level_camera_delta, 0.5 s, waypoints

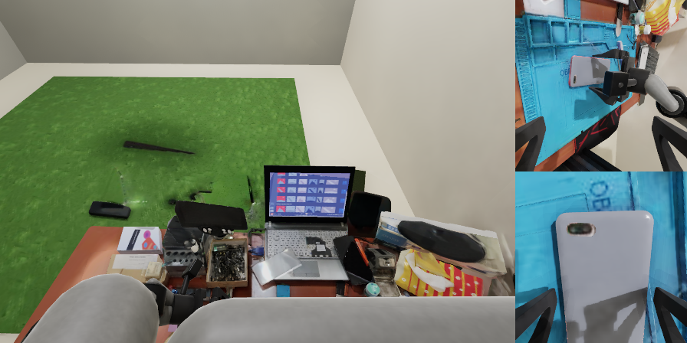R 123 834 148, -19 98 4, 20 0 98, 80. L -78 661 178, 79 61 9, 61 -79 1, 89. Base. Camera 863, 0 72 70, 100 0 0

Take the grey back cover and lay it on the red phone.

R499471501501500501508 L500500500500500500501 B500500500
